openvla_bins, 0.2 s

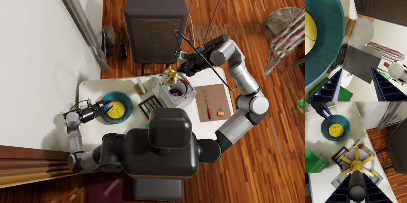R 143 -175 995, -61 11 78, 19 -94 28, 22. L -285 14 1268, 70 -41 59, 15 -72 -68, 55. Camera 1403, -1 -31 -95

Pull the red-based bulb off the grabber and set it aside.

121 133 134 129 114 133 0 139 118 121 125 138 116 135
